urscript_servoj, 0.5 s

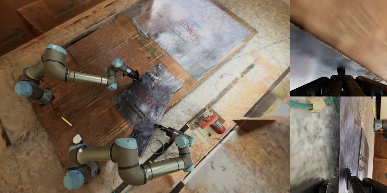R joints 58 -28 51 -56 -59 -71, 649 -479 8, -35 82 -45, -18 41 89, 14. L joints 56 -32 65 -160 -99 12, 816 -42 23, 40 -44 -80, 74 67 0, 0. Camera 527 -471 1097, 19 23 -95, 77 -63 0
servoj([1.0146, -0.4821, 0.8889, -0.9713, -1.0267, -1.2476]) # right
rq_move(214) # right
servoj([0.9744, -0.5571, 1.1372, -2.7859, -1.7232, 0.2057]) # left
rq_move(255) # left

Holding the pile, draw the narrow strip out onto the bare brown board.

servoj([0.9224, -0.5662, 1.0566, -1.0465, -1.0716, -1.2786]) # right
rq_move(254) # right
servoj([0.9747, -0.5547, 1.1415, -2.7806, -1.7204, 0.2055]) # left
